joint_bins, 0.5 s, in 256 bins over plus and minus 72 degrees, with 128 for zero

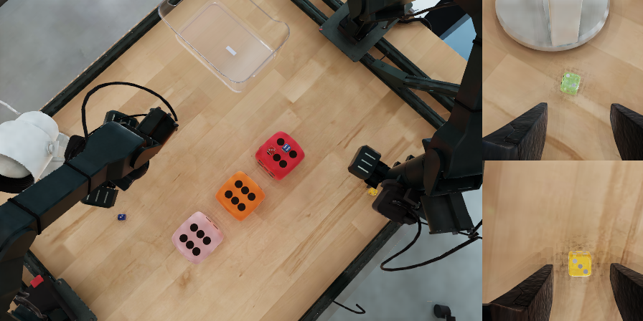R joints 55 114 70 -38 8 41, -288 -216 29, -3 17 -98, 98 20 0, 33. L joints 17 123 80 -62 -39 -113, 184 163 49, 57 34 -74, 52 -86 0, 37. Camera -105 21 705, 11 -10 -99, -71 -71 0

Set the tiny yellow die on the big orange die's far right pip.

128 130 127 131 128 128 13 128 128 128 128 128 128 115
